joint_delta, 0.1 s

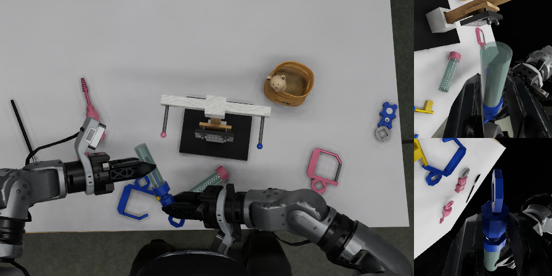R joints -26 -37 48 -18 -96 -34 -4, 166 59 117, 8 91 -40, -55 37 75, 22. L joints -18 59 -7 1 -86 68 -35, 227 97 148, 18 -93 -31, -29 -36 89, 21. Camera 109 0 1028, 18 0 -98, -1 -100 0

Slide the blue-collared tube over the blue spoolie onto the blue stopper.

R498500500500500499500478 L513497502491498495504479
